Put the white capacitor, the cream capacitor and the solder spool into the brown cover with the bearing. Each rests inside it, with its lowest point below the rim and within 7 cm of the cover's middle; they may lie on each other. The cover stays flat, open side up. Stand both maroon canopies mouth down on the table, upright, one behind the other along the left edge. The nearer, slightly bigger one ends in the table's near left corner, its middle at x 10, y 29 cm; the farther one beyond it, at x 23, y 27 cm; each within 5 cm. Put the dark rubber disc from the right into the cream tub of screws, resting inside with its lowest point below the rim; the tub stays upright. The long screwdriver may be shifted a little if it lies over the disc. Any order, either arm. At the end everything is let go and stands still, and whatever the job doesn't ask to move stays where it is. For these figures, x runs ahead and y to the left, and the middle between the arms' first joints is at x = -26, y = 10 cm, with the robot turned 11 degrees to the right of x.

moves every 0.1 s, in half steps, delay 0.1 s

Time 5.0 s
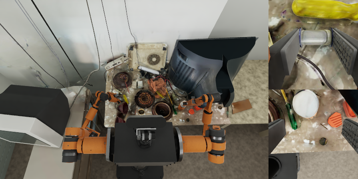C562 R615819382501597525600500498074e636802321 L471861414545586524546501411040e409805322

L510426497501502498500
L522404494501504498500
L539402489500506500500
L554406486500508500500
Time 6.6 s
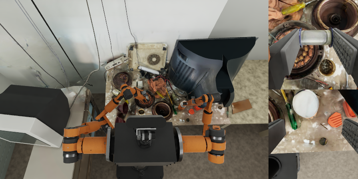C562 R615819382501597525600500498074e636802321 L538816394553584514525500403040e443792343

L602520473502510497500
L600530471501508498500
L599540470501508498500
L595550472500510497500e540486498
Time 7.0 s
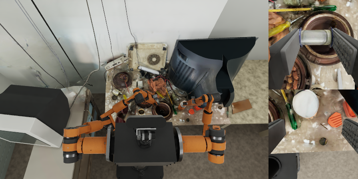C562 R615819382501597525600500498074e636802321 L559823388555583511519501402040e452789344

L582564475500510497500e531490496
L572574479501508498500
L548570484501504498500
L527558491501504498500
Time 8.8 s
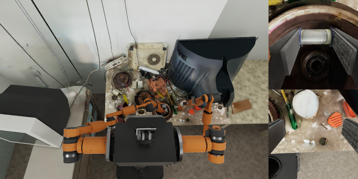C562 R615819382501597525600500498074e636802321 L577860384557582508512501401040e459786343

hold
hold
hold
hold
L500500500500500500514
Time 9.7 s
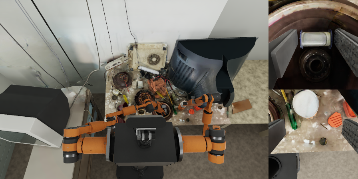C562 R615819382501597525600500498074e636802321 L576860384557582508512501401050e459786343

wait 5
L500480500
L500458500
L500436503
L498422503e503496502
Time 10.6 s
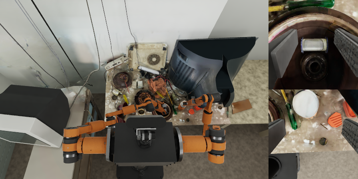C562 R615819382501597525600500498074e636802321 L578850384558581508512501401050e458785344

L477424530496480505520e506498499
L456432554494460511520
L442450569496458512514
L437464578497458510500
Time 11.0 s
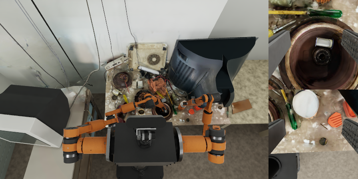C562 R615819382501597525600500498074e636802321 L570836393550585517534499406069e458784346

L435474581499458507500
L434480583501460506500
L431488583499460504500
L431490583499460504500
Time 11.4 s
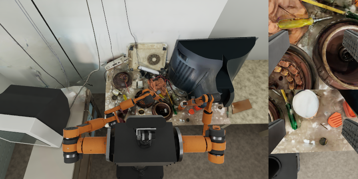C562 R615819382501597525600500498074e636802321 L556831411538587530562499422069e457781349

L431496583502460504500
L432498584503460502500
L431502583504462501500
L431506583504460501500
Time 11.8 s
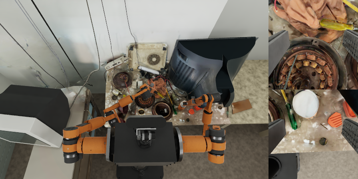C562 R615819382501597525600500498074e636802321 L540831430526587541583502445069e456779352

L432512581506458499500e486482522
L432514581508460499500e484482523
L435520581510460497500
L436530577511458496500
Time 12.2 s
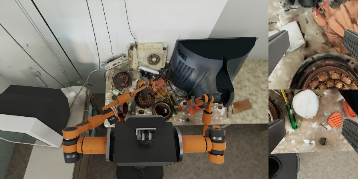C562 R615819382501597525600500498074e636802321 L525836448511585552597502476069e455776355

L453536557510464497500
L471536538510472497500
L485518519506488499500e502492507
L496502505
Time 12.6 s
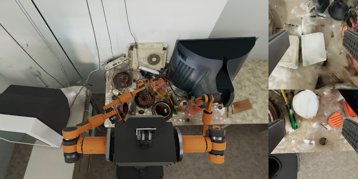C562 R615819382501597525600500498074e636802321 L517842458501581558600501497069e457774355

hold
hold
hold
L498528496498496496500
L496558492495494494500
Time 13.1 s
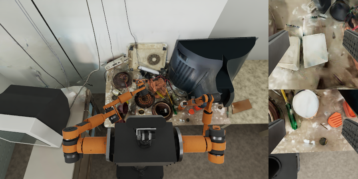C562 R615819382501597525600500498074e636802321 L517843458502581558600499497069e457774356

L498554493495498496500
L500542500
L500540500
L500538500
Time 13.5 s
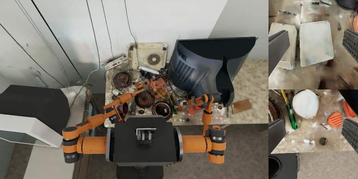C562 R615819382501597525600500498074e636802321 L516855457503583556600497499069e457773356

L500522500
hold
L500498503500500500495
L500498500500500500495
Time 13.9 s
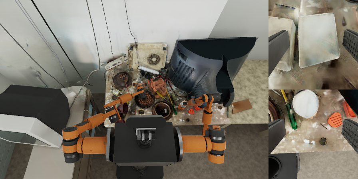C562 R615819382501597525600500498074e636802321 L516858457503583556600498498069e458772357

L500500500500500500490
L500502500500500500490
L500500500500500500490
L500500500500500500490
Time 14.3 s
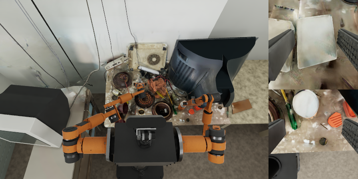C562 R615819382501597525600500498074e636802321 L517857457503583556600498498052e458772357

L500500500500500500490
L500500500500500500490
L500500500500500500495
L500500500500500500495
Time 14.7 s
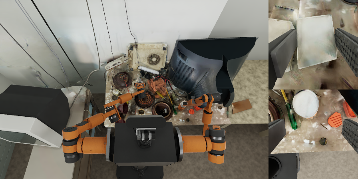C562 R615819382501597525600500498074e636802321 L517857457503583556600498498050e458771357

L500500500500498500495
L500500500500500500505
hold
hold
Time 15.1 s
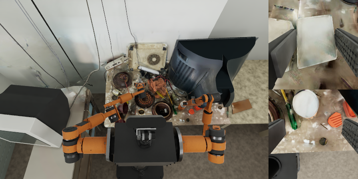C562 R615819382501597525600500498074e636802321 L517857457503583556600497499050e457771358

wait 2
L503478500
L504456501
L525434497496514502500
L548418494492528504500
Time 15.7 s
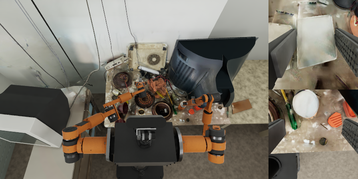C562 R615819382501597525600500498074e636802321 L519849456505584555600499493050e457770359

L563422478490536503500e509482507
L569430460490540503500e512488501
L572444442492542501500
L573454435492544501500
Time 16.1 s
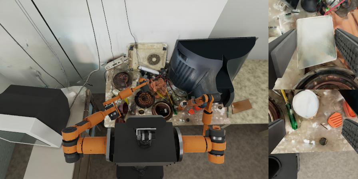C562 R615819382501597525600500498074e636802321 L534834448518587546593500462050e457767361

L571468428493544499500
L568474421496544499500
L565484416497544498500
L563490412497544498500
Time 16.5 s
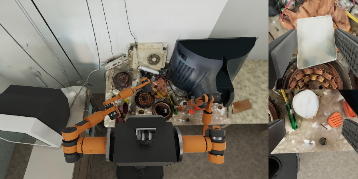C562 R615819382501597525600500498074e636802321 L550827431533588533574498433050e457768360

L557498410500544497500
L555502409501546493500e500532477
L549510404501546493500e498540470
L546516401502544491500
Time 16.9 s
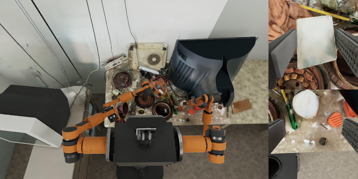C562 R615819382501597525600500498074e636802321 L561828411545587520545497411050e456773357

L535528403503542490500
L526536404505542491500
L509538423505534491500e483550459
L497534445502524491500e486552456
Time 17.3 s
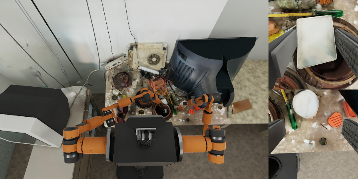C562 R615819382501597525600500498074e636802321 L568834390556582507514499401050e452781352

L496520472500510497500
L499506492
hold
hold
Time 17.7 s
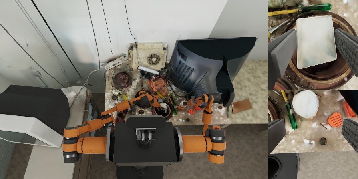C562 R615819382501597525600500498074e636802321 L566837387557582505510499400050e451786347

hold
L496530502
L492558504
L496552502
L497540500e506520472
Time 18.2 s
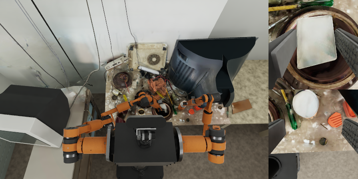C562 R615819382501597525600500498074e636802321 L566846387557582504510498401050e451788345

L498530499e509520472
L501528498
L500516500
hold
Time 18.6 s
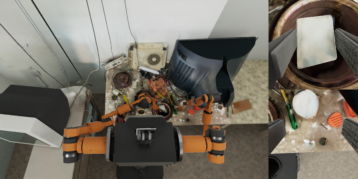C562 R615819382501597525600500498074e636802321 L565852387557582505510499401050e452790342

hold
hold
L500500500501500498514
L500500500501500498508
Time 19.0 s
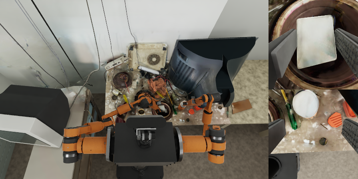C562 R615819382501597525600500498074e636802321 L566851387557582505510499401052e452790342

L500500500500500500505
hold
hold
hold
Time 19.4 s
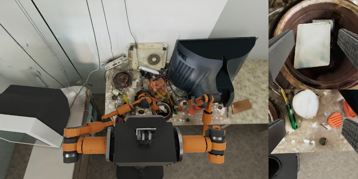C562 R615819382501597525600500498074e636802321 L566851387558582505510499401058e452790342

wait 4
L500480500
L500462500
L500440513499496502500
L501426521498490503500
L490436553497476508500
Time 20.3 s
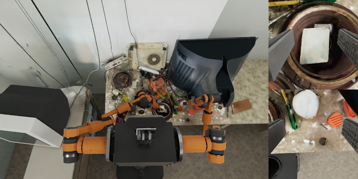C562 R615819382501597525600500498074e636802321 L565839389556583506514498401058e453787345

L475452582494464511500
L460464588497462510500
L448474586497462510500
L441482583497460508500
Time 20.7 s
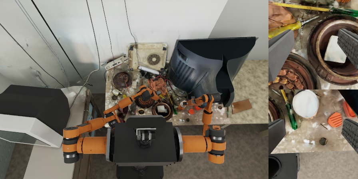C562 R615819382501597525600500498074e636802321 L558831407546587518542496409058e456781350

L436486582498460506500e479474534
L433494577499462507500e472474536
L426498577501462508500
L424502572501462506500
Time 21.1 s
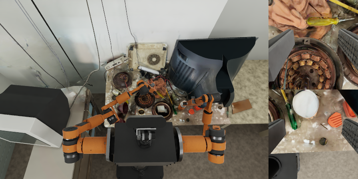C562 R615819382501597525600500498074e636802321 L543829425535589529568498427058e452777355

L423506570502462504500
L420512567503460502500
L418518563504460501500e466498514
L416526556504460501500e460502512
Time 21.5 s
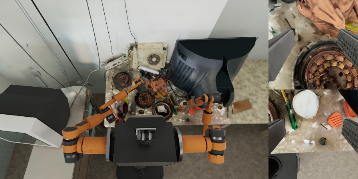C562 R615819382501597525600500498074e636802321 L526832440522589540588499452058e448777357

L414530552506462502500
L417540539507462501500
L418552528508462499500
L436550511506472499500
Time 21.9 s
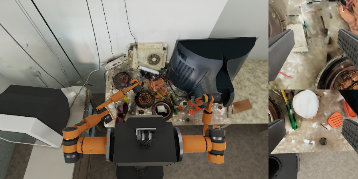C562 R615819382501597525600500498074e636802321 L508840449509587549598501480058e443780356

L456544499506482499500
L477524497503490500500
L494506498e492498504
Le494494508
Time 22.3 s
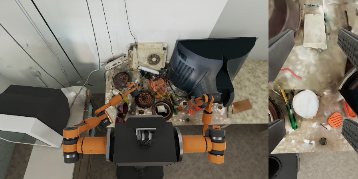C562 R615819382501597525600500498074e636802321 L501846449505586551599501489058e440785352

hold
hold
hold
L500526500
L500550503
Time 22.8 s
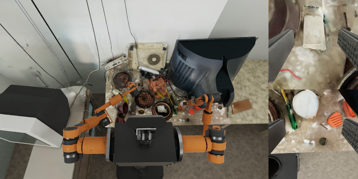C562 R615819382501597525600500498074e636802321 L502847450505586552599500489058e440785353

L498550499
L500538500
L502536501
L500536500
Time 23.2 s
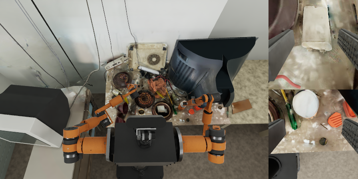C562 R615819382501597525600500498074e636802321 L502857450506585552599500489058e440785352

L504530505
L510520510
L508508506
L503498502
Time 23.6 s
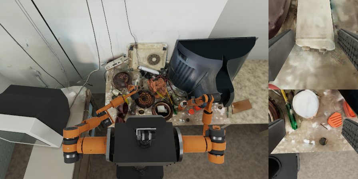C562 R615819382501597525600500498074e636802321 L502862451505586551599501489058e442785351

L499500502500500500495
L500500500500500500495
L500500500500500500490
L500500500500500500490
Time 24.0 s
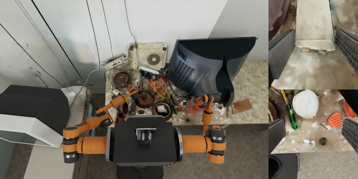C562 R615819382501597525600500498074e636802321 L502862451505586551599501489051e443785352

L500500500500500500490
L500500500500500500490
L500500500500500500495
L500500500500500500495
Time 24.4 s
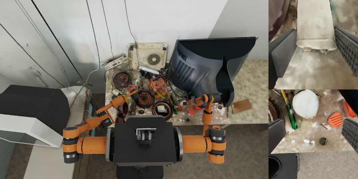C562 R615819382501597525600500498074e636802321 L502862451505586551599501489049e443785352

L500500500500500500495
L500500500500502500505
hold
hold
hold
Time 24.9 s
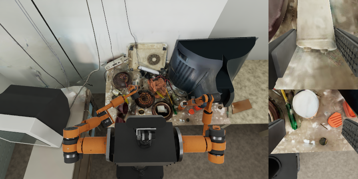C562 R615819382501597525600500498074e636802321 L502862451505586551599501489049e442785352

hold
L500480500
L500460500
L509438502500502500500
L516422502497506500500
L542422495493520502500
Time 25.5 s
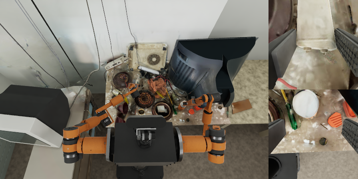C562 R615819382501597525600500498074e636802321 L504850451506586550599501486049e442782354

L567426486488532503500
L576438470487536500500
L581448457488538499500
L578464444487538500500
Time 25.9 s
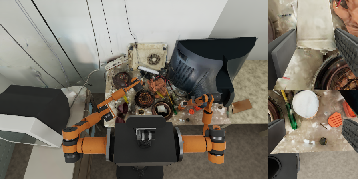C562 R615819382501597525600500498074e636802321 L519837444517591539591500459049e446774360

L575470439490538500500
L578478432491538498500
L572486429491538495500
L572490424492540494500e510490503
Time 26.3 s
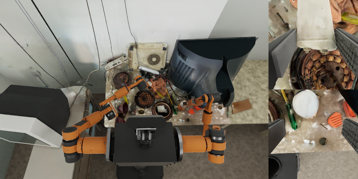C562 R615819382501597525600500498074e636802321 L536832430528593525575495434049e451770361

L570494423494538495500e514492501
L567500420495538494500
L564506418493538492500
L557514413495538491500
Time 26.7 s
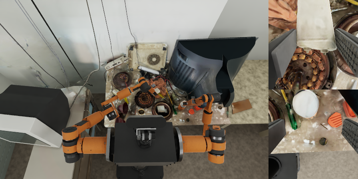C562 R615819382501597525600500498074e636802321 L550832412538592511551489415049e454770360

L553516412496538489500
L543526409495538486500
L534534410495538486500
L518536428497530490500
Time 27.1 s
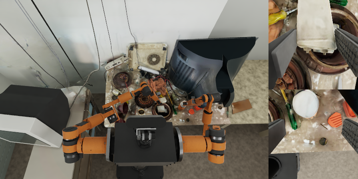C562 R615819382501597525600500498074e636802321 L561836392548588495521484404049e455775356

L504534450499520492500e491536473
L500518474499510494500e495524481
L499506492
hold
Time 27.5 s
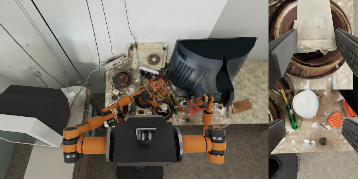C562 R615819382501597525600500498074e636802321 L561841385550586490511482402049e453780352

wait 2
L499514502
L497528500
L498528499
L498526499
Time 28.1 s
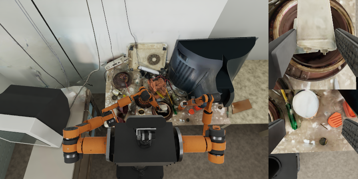C562 R615819382501597525600500498074e636802321 L561845385551586490511482402049e453781352

L500514500
hold
hold
hold
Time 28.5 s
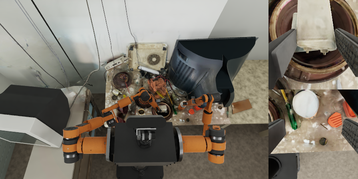C562 R615819382501597525600500498074e636802321 L561847385550586490511482402049e453781351

L499500502499500502514
L498502499499500502510
L500500500500500500507
hold
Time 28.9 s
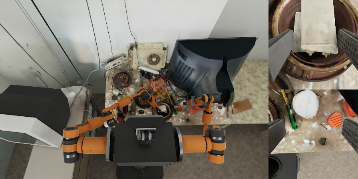C562 R615819382501597525600500498074e636802321 L560848386550586490512482402059e453781351

hold
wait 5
L500480500
L500458500
L470460487502502507513
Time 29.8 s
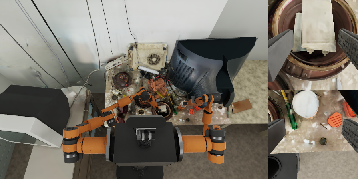C562 R615819382501597525600500498074e636802321 L561843385550586490511482402059e452781352

L440470474505504514513
L417490466506506522510
L405504459508506529500e478526483
L401506459508508532500e491528475
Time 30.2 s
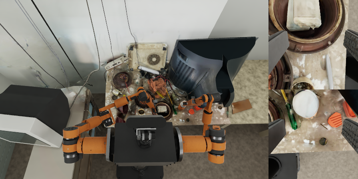C562 R615819382501597525600500498074e636802321 L544839378535593492510488401071e447782353

L402508457507508533500
L403506458507510536500
L402506457507510536500e507518478
L402504457507510536500e514528465
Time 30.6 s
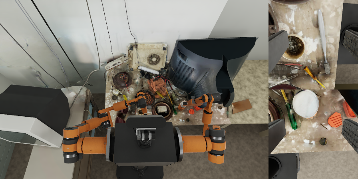C562 R615819382501597525600500498074e636802321 L522841369508600497505496400071e446787349

L403506455505510536500
L403504458503510535500
L403506455504508534500e527550420
L406506455504506531500e520552412
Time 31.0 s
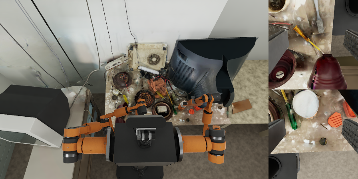C562 R615819382501597525600500498074e636802321 L500842360481598501497501400071e449794338

L408506452502504530500
L425504463501504521500
L442504470500502513500
L469502484501500506500
